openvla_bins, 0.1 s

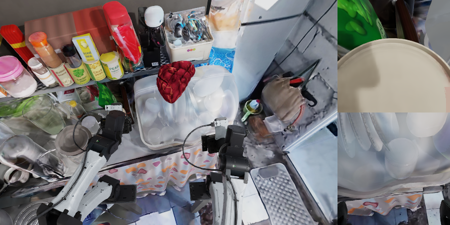R 188 94 830, -13 -29 95, 98 -16 9, 89. L -229 28 885, -16 -38 91, 99 -7 14, 76. Camera 980, -1 -52 -85

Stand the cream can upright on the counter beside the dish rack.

128 128 128 128 128 128 232 128 132 135 128 128 128 91
